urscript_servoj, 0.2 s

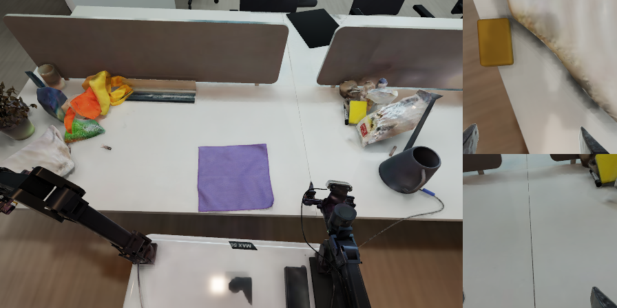R joints 2 3 2 -12 5 7, 240 -307 110, 96 -3 -29, -6 -99 -8, 88. L joints 69 111 84 -31 3 1, 165 763 92, 18 47 -86, 94 -35 1, 71. Camera -151 32 926, 53 0 -85, 4 -100 2
servoj([0.0308, 0.0609, 0.0286, -0.2138, 0.0798, 0.1219]) # right
rq_move(1) # right
servoj([1.2113, 1.9399, 1.4645, -0.5411, 0.0505, 0.0150]) # left
rq_move(51) # left

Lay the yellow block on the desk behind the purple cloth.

servoj([1.2307, 2.0392, 1.6247, -0.6586, 0.0253, -0.0317]) # left
rq_move(54) # left
